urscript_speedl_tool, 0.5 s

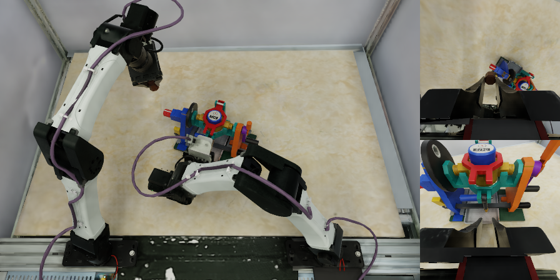R -43 893 445, 33 28 90, 94 0 -34, 24. L -189 714 587, -1 87 49, 98 -9 18, 26. Camera 953, -3 87 49, 100 4 0

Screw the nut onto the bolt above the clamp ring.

speedl(in_tool([0.007, -0.012, 0.017, 0.00, 0.00, 0.00]), a=5) # right
rq_move(184) # right
speedl(in_tool([0.000, 0.000, 0.000, 0.00, 0.00, 0.00]), a=5) # left
rq_move(255) # left
